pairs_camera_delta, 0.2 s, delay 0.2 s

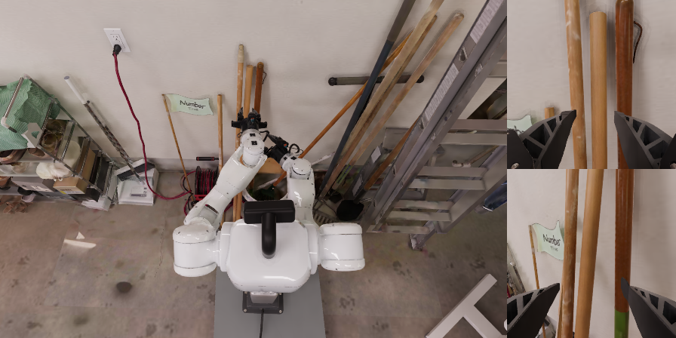R 48 -137 1434, -62 -62 48, 78 -43 45, 63. L -23 -249 1311, -7 -76 65, 99 2 14, 43. Camera 2014, -1 -46 -89

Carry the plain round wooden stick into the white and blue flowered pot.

R: position x=-50 y=+0 z=+13 rotation rx=-2.1 ry=-5.1 rz=-3.5 grip=-1 | L: position x=+9 y=-57 z=+19 rotation rx=+3.2 ry=-0.8 rz=-0.6 grip=+1
